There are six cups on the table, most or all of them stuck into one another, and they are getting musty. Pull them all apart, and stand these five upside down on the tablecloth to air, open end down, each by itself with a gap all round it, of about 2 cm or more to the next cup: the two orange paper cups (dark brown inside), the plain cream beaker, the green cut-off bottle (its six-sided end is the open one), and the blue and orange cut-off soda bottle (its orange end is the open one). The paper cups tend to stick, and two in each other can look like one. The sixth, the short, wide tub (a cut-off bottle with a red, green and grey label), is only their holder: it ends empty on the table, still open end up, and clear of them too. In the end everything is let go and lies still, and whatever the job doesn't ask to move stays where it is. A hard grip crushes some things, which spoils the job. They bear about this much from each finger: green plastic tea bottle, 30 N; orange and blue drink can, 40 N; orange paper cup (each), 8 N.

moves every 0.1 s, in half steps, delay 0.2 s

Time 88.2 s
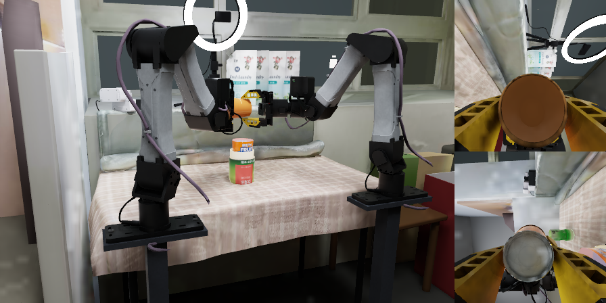C513 R508535544400500508500600498059 L495536541507501600500400501071

L502510502
L504510500
L502510500
L502510500
L502508500
L502508500
L502508502
L502508500
L502506500
L502506500
L502506500
L502506500
L502506500
L502506500
L502506500
L502506500
L502506500
L502506500
L502506500
L502506500
L502504500
L502504500
L502504500
L502504500
L502504500
R502498500502500500508
R502498500502500500508
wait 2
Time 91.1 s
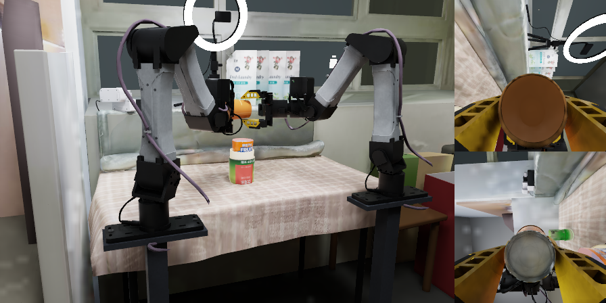C513 R508536544400500509500600497067 L495537542507502600501400502071

hold
hold
R502498498502500500490
R502498498502500500490
R502496498502500502494
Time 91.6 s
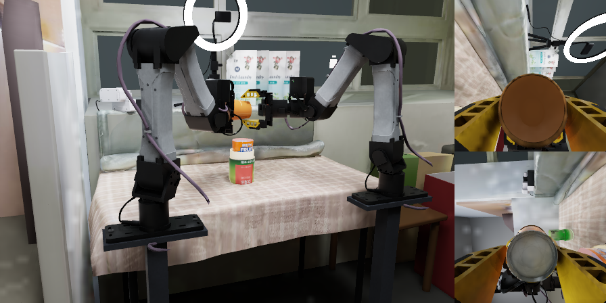C513 R508536544400501509500600497064 L495538542507502600501400502071

R502492498
R502494498
R502494498
R502494498
R502494498
R502494498
R502494498
R502494498
R502496498
R502496498
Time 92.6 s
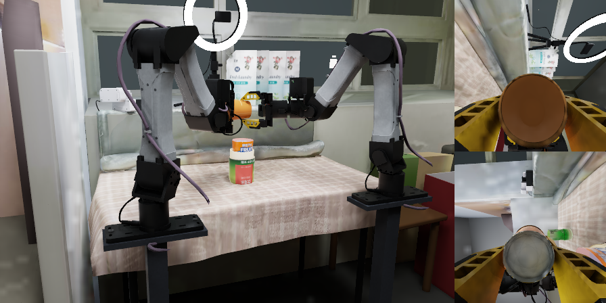C513 R508536544400501509501600497058 L495537542507502600501400502071

hold
hold
L500502500498500500522
L500502500498500500522
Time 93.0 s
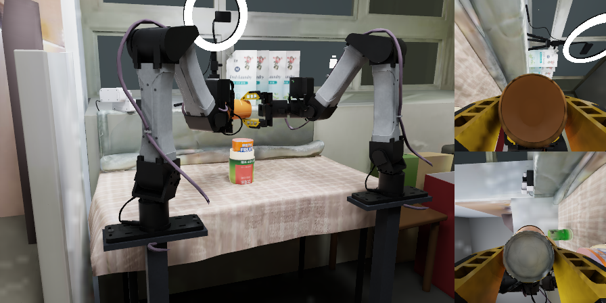C513 R508536544400501509501600497058 L495537542507501600501400501071

L500498500500500500511
R500506498 L500492500
R502506498 L500492500
R502506498 L500494500
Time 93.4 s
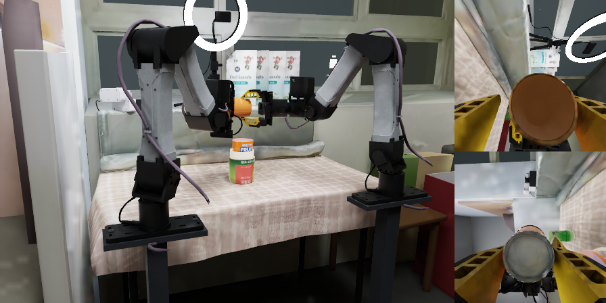C513 R508535545400499509499600499058 L495538541507503600502400503093

R500506498 L492492499
R500506498 L487494495
R500506498 L487494495
R502506498 L481494494
R502506498 L477492492
R502504500 L473490491
R502504500 L469490493
R502504502 L471490495504496496500
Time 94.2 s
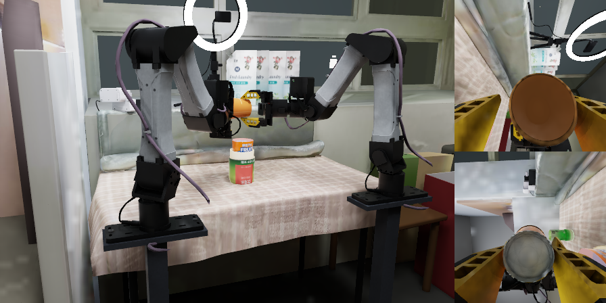C513 R508535544400500508499600499058 L494539540510504599503400503093

R502504502 L476490499504494496500
R502504502 L478490498504494496500
R502504504 L480488500504494496500
R502504504 L480488500504494496500
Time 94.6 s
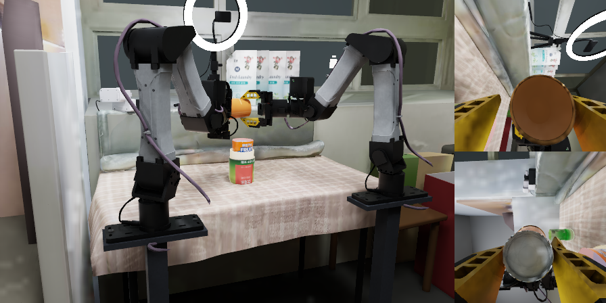C513 R508535544400500508499600499058 L493539540511504599503400503093

R502504502 L480488500504494496500
L480488500504494496500
R502504502 L480488500504494496500
R502504502 L482488500504494496500
R502504502 L488488499504496496500
R500504502 L494488499
L496488498
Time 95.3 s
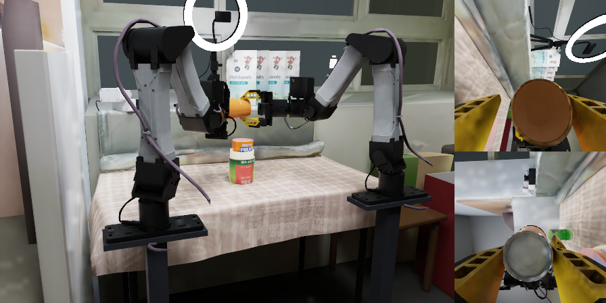C513 R508535544400500508499600499058 L492539540509504600503400503093

L496488500
L498488500
L498488500
L498488500
L498488500
L498488500
L498488500
L500490500
L502490500
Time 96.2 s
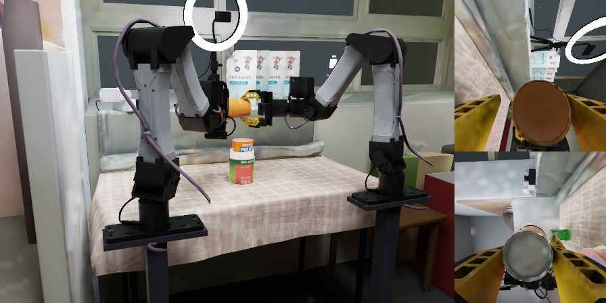C513 R508535544400500508499600499058 L491539540508504600502400504093

R500504498 L504492500
R500504498 L504492500
R500504498 L504492500
R500504500 L506492499
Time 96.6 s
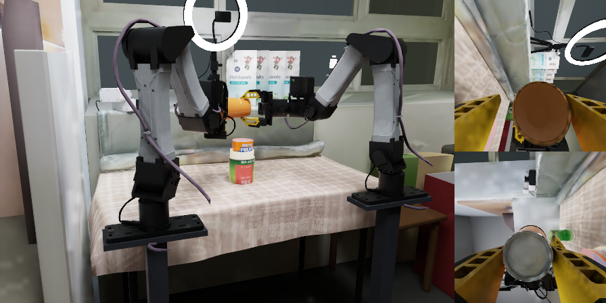C513 R508535544400499509499600498058 L490539540507503600501400503093

R500504500 L506492499
R500504498 L506492499
R500504498 L504486498
R500504498 L500482496
R502504500 L498480496
R502504500 L500484496502504498500
R500504498 L506490497
R500504498 L508494497
R500504498 L510498499
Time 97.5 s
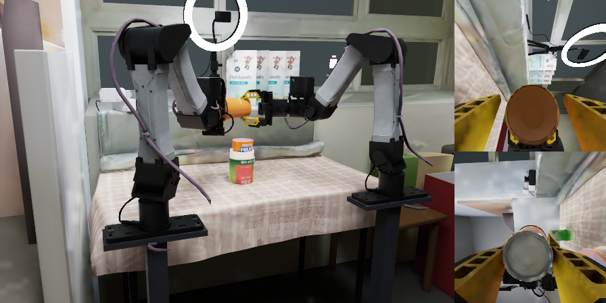C513 R508535544400500509499600498058 L488536540506502600500400502093

R500504498 L510500499
R500504498 L510500499
L510500499
L510498499
R500504500 L510498499
R500504500 L510498499
L510498499
L510498499
R500504498 L510498499
L508498499
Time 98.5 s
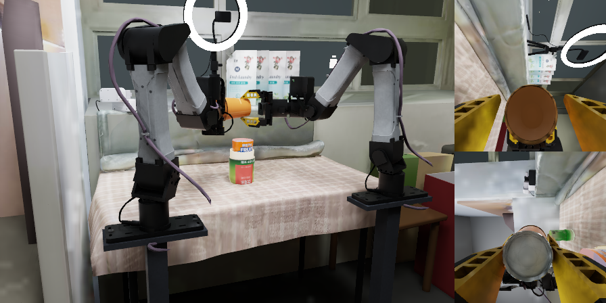C513 R508535544400500509499600498058 L488536539506502600500400502093

L506498499
L504498500
L504498500
L504498502
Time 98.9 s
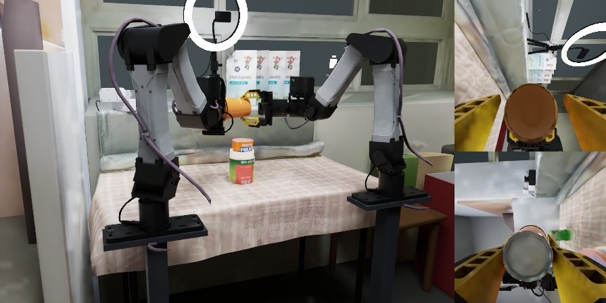C513 R508535544400500509499600498058 L489536539507502600500400502093

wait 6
L506502501502500498500
L508504501
L508506501
L504512504
L502512504498498498485
L502512504498498498485
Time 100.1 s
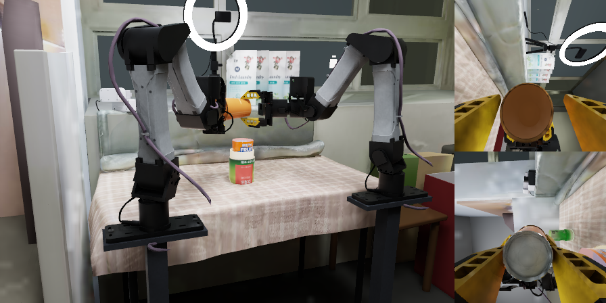C513 R508535544400500509500600498058 L489535539508500600499400500093

L502512504498498498492
L502508502
L502508502
L502508502
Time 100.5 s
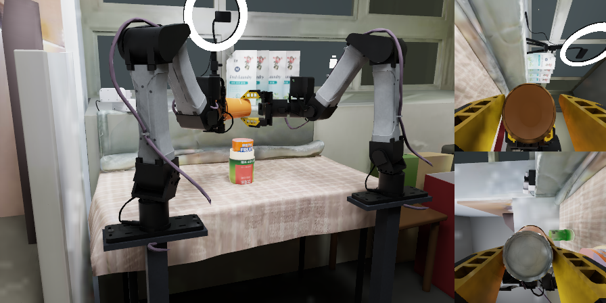C513 R508535544400500509499600498058 L489535539507501600499400501078

L502508502498498498489
L502508502498498500489
L502502502500498498494
hold
L504498502
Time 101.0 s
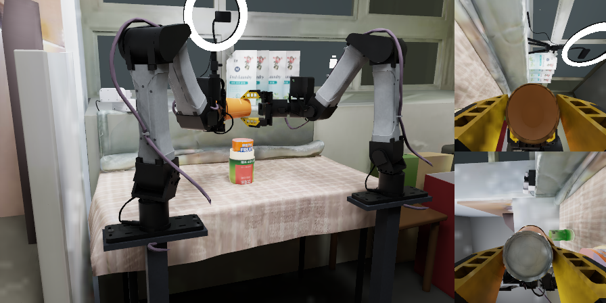C513 R508535544400500509499600498058 L489536540507502600499400502069

hold
hold
hold
hold
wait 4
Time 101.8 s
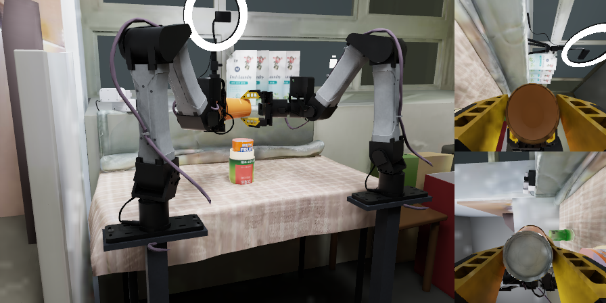C513 R508535544400500509500600498058 L489537540506502600499400502069

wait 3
L502498502
hold
R514502501
R526506501
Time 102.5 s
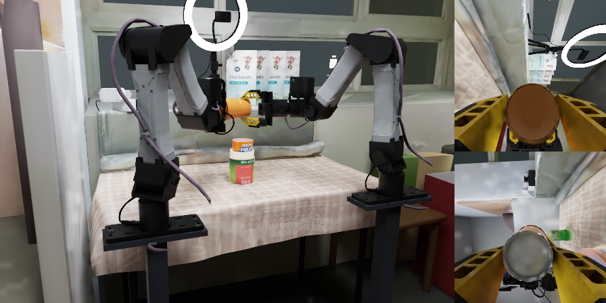C513 R508535544400500509500600498058 L489537540506502600498400502069

R536504502 L500496500
R543498508 L496490500
R552494513 L494488501
R558490514500498500500 L494488501
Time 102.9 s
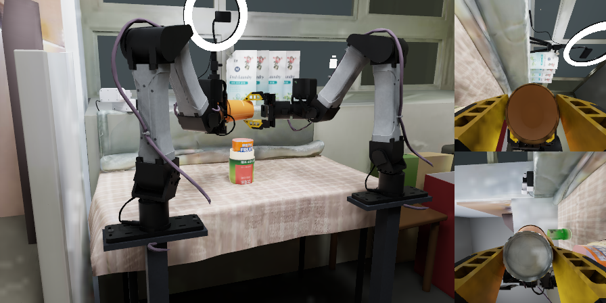C513 R512537545400501509500600497058 L490538540508503600499400503069

R562488516 L494488501
R558484512 L494488501
R551484507504496504500 L494488501
R534482500504496504500 L494490501
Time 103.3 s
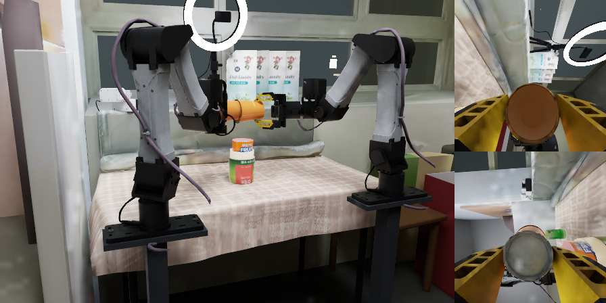C513 R521538549401502511501600495058 L490538540508503600498400503069

R528484499506496503500 L494490501
R524484500506496501500 L494490501
R526486503506496501500 L494490501
R524484501508496501500 L494490501
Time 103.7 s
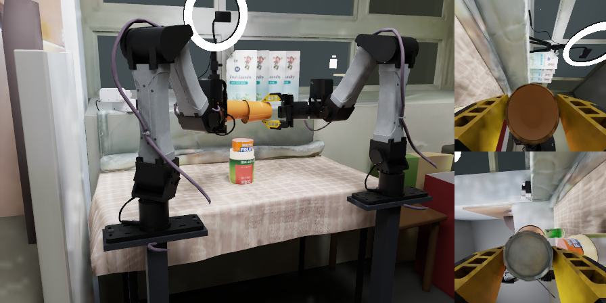C513 R526538550401502510502600494058 L490538540508503600498400503069

R522486502508496499500 L494490501
R520486500510498499500 L494490501
R520480502512498501500 L494490501
R516478502512498503500 L494490501
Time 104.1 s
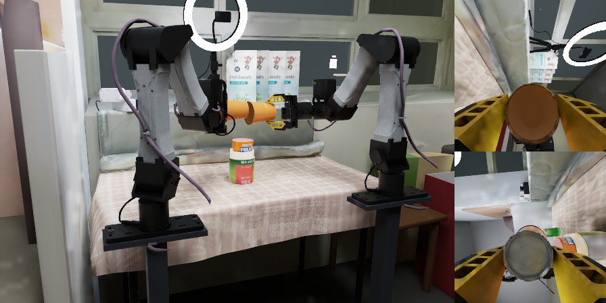C513 R529540551401504509503600493058 L490538540508503600498400503069

R512480501510498503500 L494490501
R508480497510498503500 L494490501
R506480497508498503500 L494490501
R506480499508498503500 L496492498
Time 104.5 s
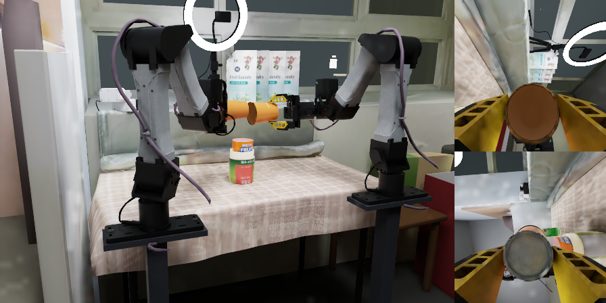C513 R531539552400504509504600494058 L490537540508502600498400503069

R506480499508500503500 L496494498
R506480499508500503500 L496494498
R506480499508500503500 L496496498
R506480499508500503500 L498496498
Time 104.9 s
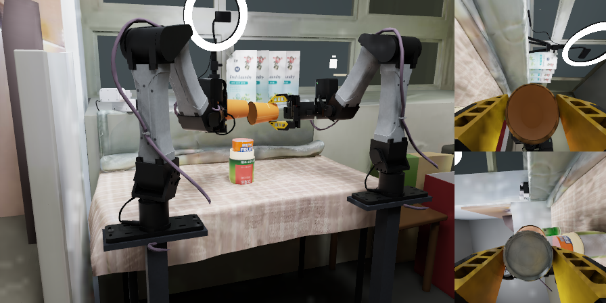C513 R531539552400504508504600494058 L490537540507502600498400502069

R506480499508500503500 L498496498
R506480499508500503500 L498496498
R504484500508500501500 L498496498
R502488500 L498496498
R500494500 L498496498
R500496502 L498498500
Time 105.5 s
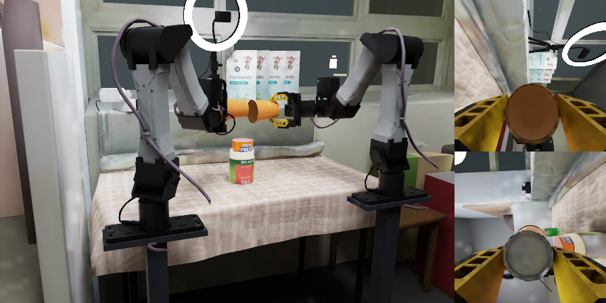C513 R531538552400503509503600497058 L490537540507502600498400502069

R500496502
R500496502
R500496502
R500496502
R500496502
R500496502
R498496502
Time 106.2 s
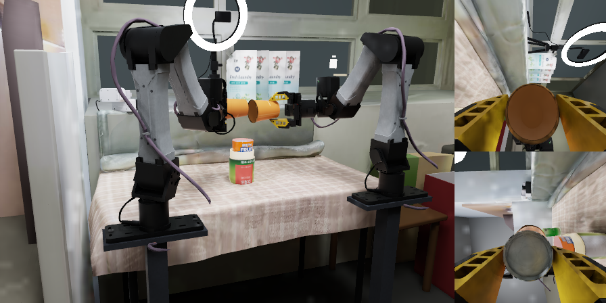C513 R531538551400503508503600498058 L490536540507501600498400502069

R498496502
R498496502
R498496502
R498496502
R512516515507500487500
R525538526513498472500
R525530530529496465500
R515510525547492465500
R506496523557490466500
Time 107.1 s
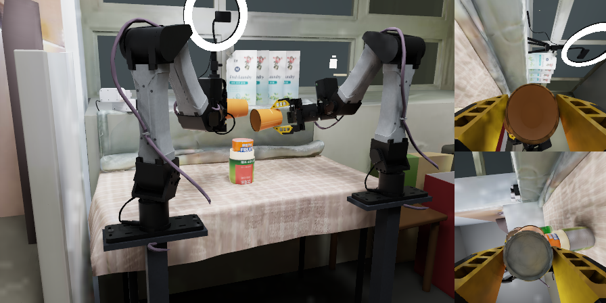C513 R535546553402517508516598488058 L490536540507501600498400502069

R505500528556492462500
R505508532552494460500
R503512532550494459500
R503518532546494457500
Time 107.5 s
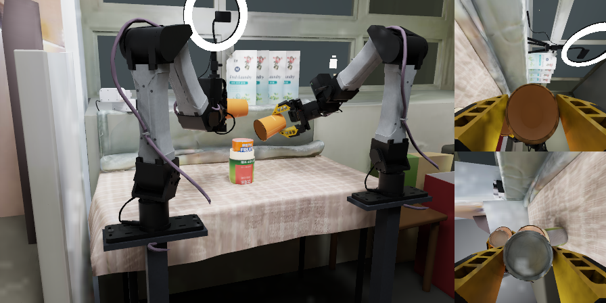C513 R537549554407537506537593501058 L490536540507501600498400502069

R501524528541494453500
R500530524537494450500
R500534524535496448500
R500536524533496448500
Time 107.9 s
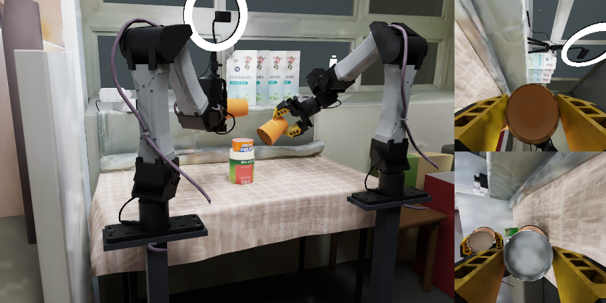C513 R539551556417555511556581518058 L490536540507501600498400502069

R502536524531498447500
R504534522528498445500
R504532522528500445500
R504532524528500445500
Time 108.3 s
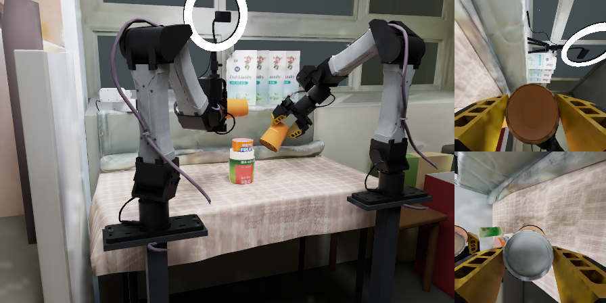C513 R540556557433572517573561530058 L490536540507501600498400502069

R506532523528500445500
R506532523528502445500
R508530523528502445500
R508534523527502449500
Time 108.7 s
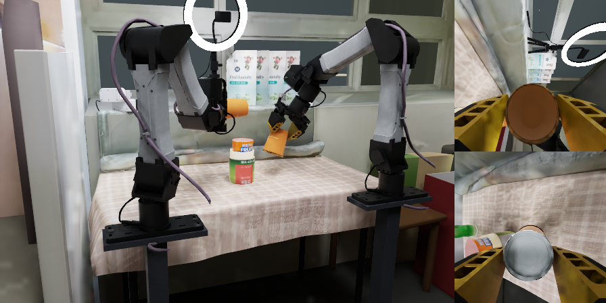C513 R540561557456586525586533539058 L490536540507501600498400502069

R507538525525502453500
R506528521519504466500
R504526520514504478500
R500520516511504489500
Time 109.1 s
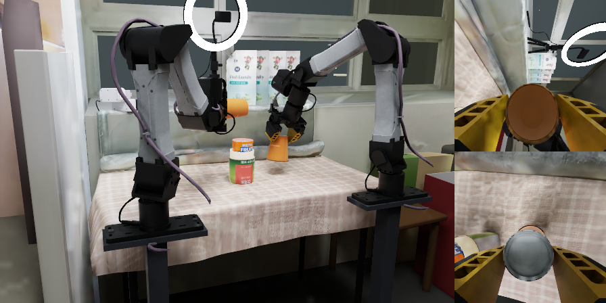C513 R541566558474591532590511542058 L490536540507501600498400502069

R495524513507502491500
R496532504503500492500
R496538500501500492500
R498540496499500492500
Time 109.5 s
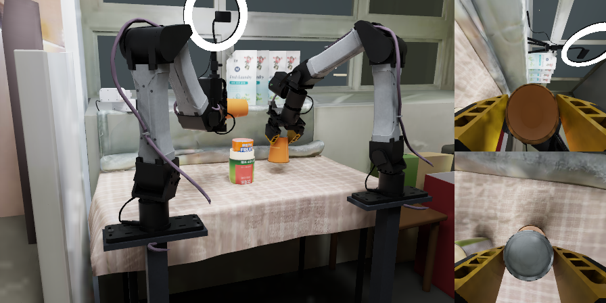C513 R541567560478590538591505541058 L490536540507501600498400502069

R501546494497500490500
R501542492497500490500
R501536492499500490500
R501530492499500492500
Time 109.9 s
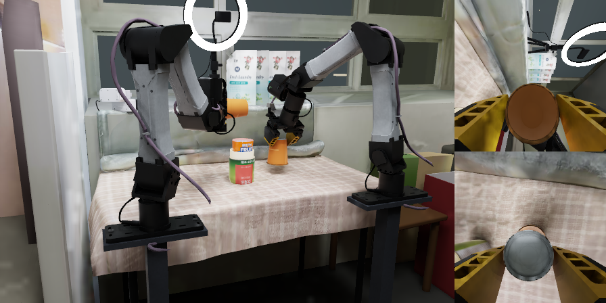C513 R540569561478590538591505541058 L490536540507501600498400502069

R501528492499500492500
R501526492499500492500
R501526494499500492500
R501526494499500492500
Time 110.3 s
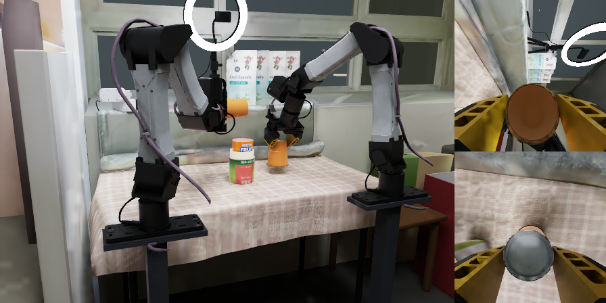C513 R540570561478590538591504542058 L490536540507501600498400502069

R501526494499500492500
R501526494499500492500
R501526494499500492500
R503522492497500494500
R502512496
R500504500
hold
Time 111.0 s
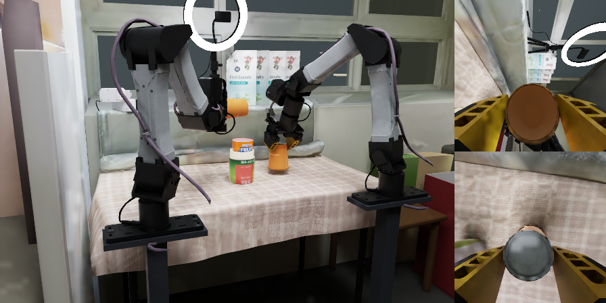C513 R540573560481591537591502542058 L490536540507501600498400502069

hold
R500512500
R500520500
R502522498
R504520496
R502510498
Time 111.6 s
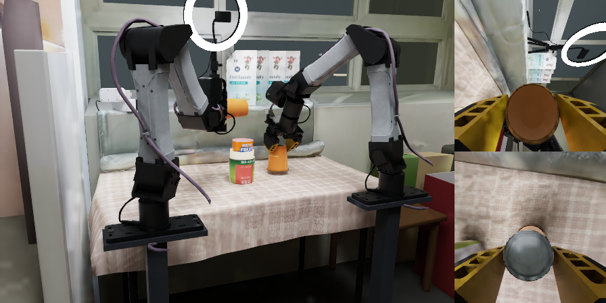C513 R540575561480590538591502542058 L490536540507501600498400502069

R500504498
R502504498
R502504498
R502504498
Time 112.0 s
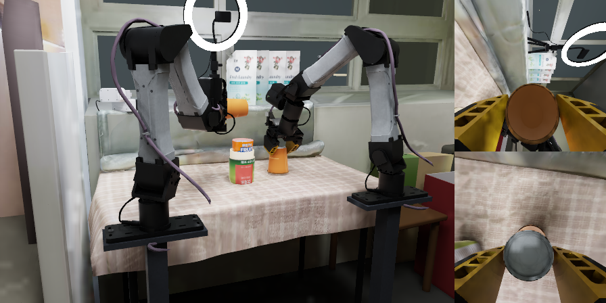C513 R540576561480591538591502542058 L490536540507501600498400502069

R502504498
R502504498500502498536
R502504498500502498536
R500502498500502500518
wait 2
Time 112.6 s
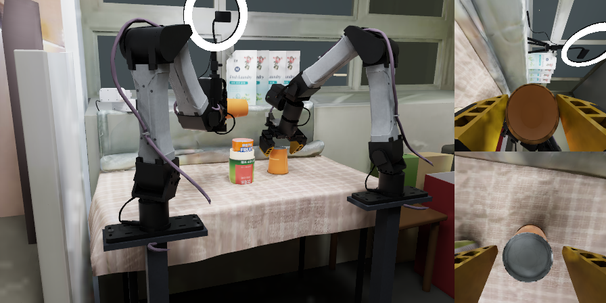C513 R540576560481591538591501542093 L490536540507501600498400502069

hold
R489452509507500507500
R478404520511500513500
R480376520511502513500
R476352525516502516500
R479370512510502523500
R480394500503502528500
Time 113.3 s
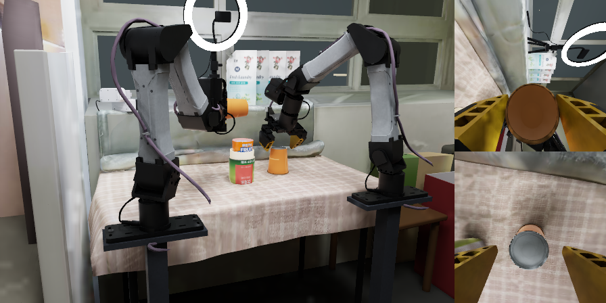C513 R540569561482591537591501542093 L490536540507501600498400502069

R478416486492500537500
R476426480486500544500
R473428477481502550500
R475430474479502550500
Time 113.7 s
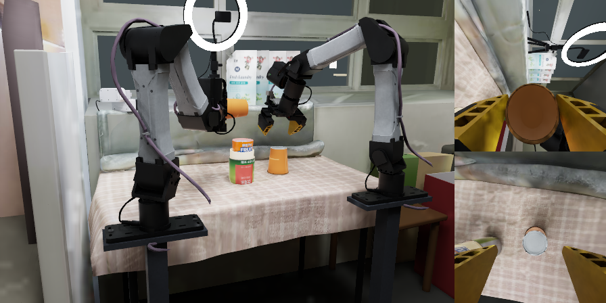C513 R538558560473589537590509542093 L490536540507501600498400502069

R477442474477502553500
R479452474475502553500
R485464473473502551500
R489472473471500549500
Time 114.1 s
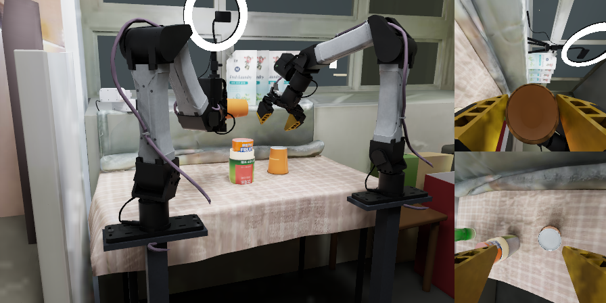C513 R535551557455584530586532539093 L490536540507501600498400502069

R489468473473500551500
R487460475473500553500
R487454475476498555500
R487452475476498555500
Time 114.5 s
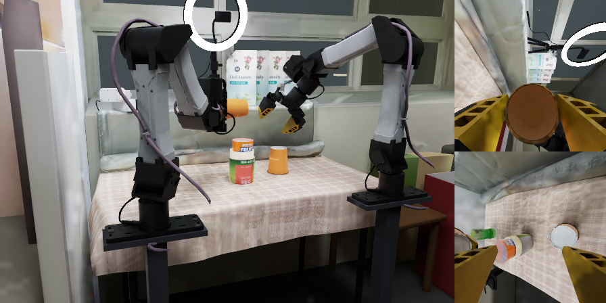C513 R533550555438575522577555532093 L490536540507501600498400502069

R489452473473498553500
R489452471473498551500
R493452473473498551500
R495454472471496551500
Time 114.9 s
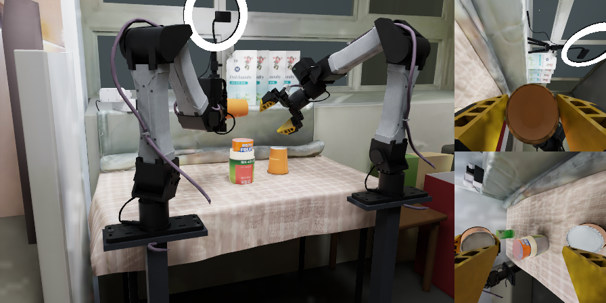C513 R531547554421559518561575526093 L490536540507501600498400502069

R497458474471496549500
R499462474469496549500
R501466474467496548500
R505470475465496546500
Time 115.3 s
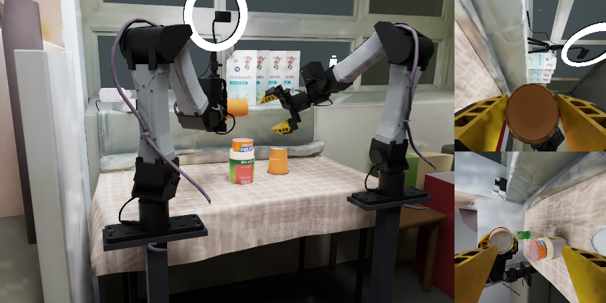C513 R529542553408537515540590520093 L490536540507501600498400502069

R504476477464494542500
R502488480462494538500
R486500481462494526500
R474504485463494514500
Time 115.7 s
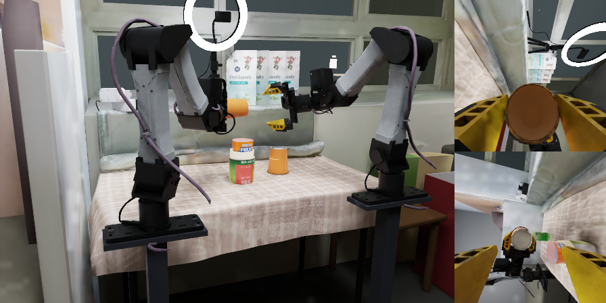C513 R528536551401511513513598516093 L490536540507501600498400502069

R467498487473496509500
R467492489485498506500
R474490497492500503500
R478486502
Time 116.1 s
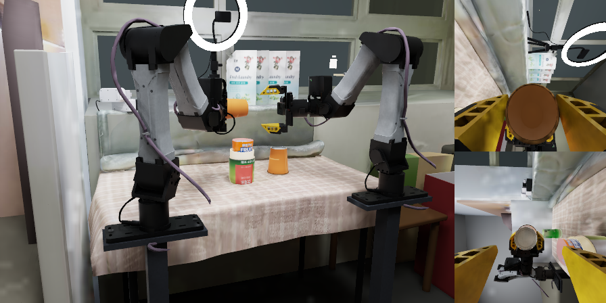C513 R524537548400504509504600502093 L490536540507501600498400502069

R481482506
R479478506
R479474506
R477472508
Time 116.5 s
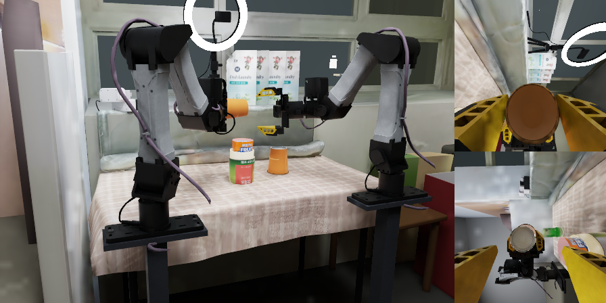C513 R520539546401505509505600498093 L490536540507501600498400502069

R483472510
R487474511
R491476511
R493476509
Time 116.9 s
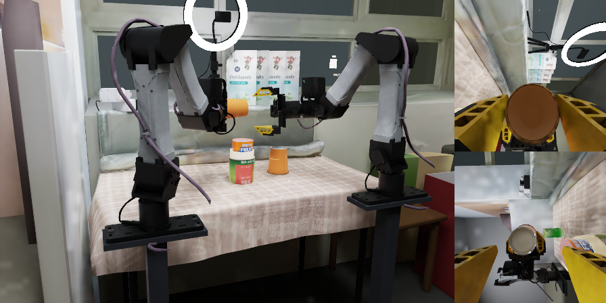C513 R518538546401505509505600498093 L490536540507501600498400502069

R493476509
R493476507
R493474507
R493476507
R493476509
R493476509
R493476507
R493474507
R493474509
R495474509
R495474509
R493474507
R493474507
R495474509
R495474509
R493474507
R493474507
R495474509
R495474509
R495474507
R495474509
R495474507
R493474507
R495474509
R495474509
R495474509
R495474507
R495474507
R495478507
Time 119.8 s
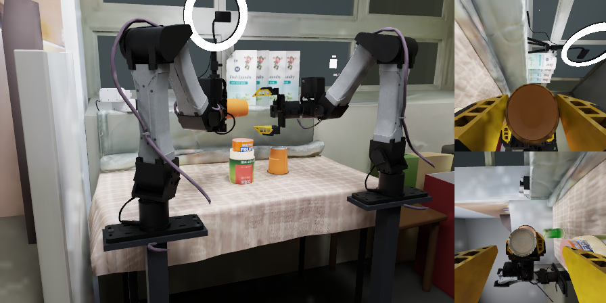C513 R518538547401505510505600498093 L490536540507501600498400502069

R496482504
R496482504
R496482504
R496482504
R496482504
R496482504
R496482504
R498486502
